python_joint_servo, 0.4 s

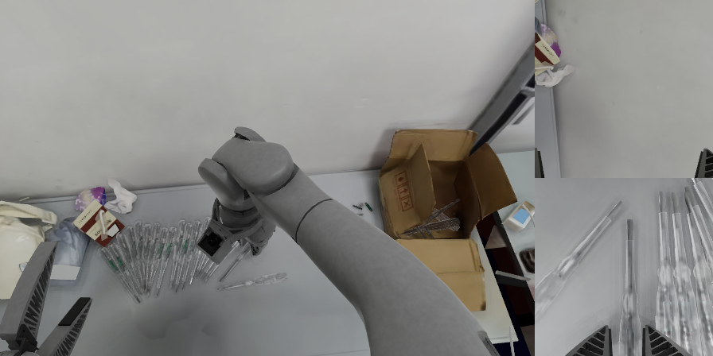R joints 3 6 -124 -36 22 13 68, 565 35 21, -1 0 -100, 61 79 0, 23. L joints 126 -16 -10 -169 -95 16 57, 434 260 278, 94 3 -35, 35 0 94, 119. Camera 330 -22 782, 46 3 -89, 2 -100 -2
right.servo_j([0.050, 0.109, -2.160, -0.637, 0.381, 0.229, 1.190])
right.gripper.move(0.023)
left.servo_j([2.199, -0.277, -0.169, -2.941, -1.660, 0.287, 0.987])
left.gripper.move(0.119)

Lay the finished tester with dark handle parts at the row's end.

right.servo_j([0.133, 0.084, -2.201, -0.720, 0.442, 0.213, 1.191])
right.gripper.move(0.042)
